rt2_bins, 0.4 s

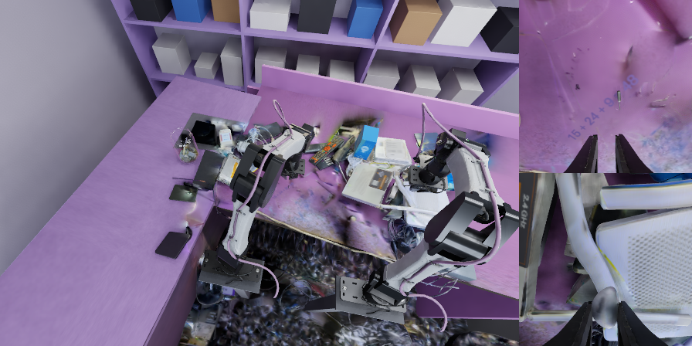R 343 -349 130, 9 -12 -99, -11 -99 11, 16. L 355 88 51, 0 2 -100, 5 -100 -2, 11. Camera -121 114 831, 52 10 -85, 18 -98 0

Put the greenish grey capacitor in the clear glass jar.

0 129 82 128 125 126 127 255 127 125 117 128 128 129 226
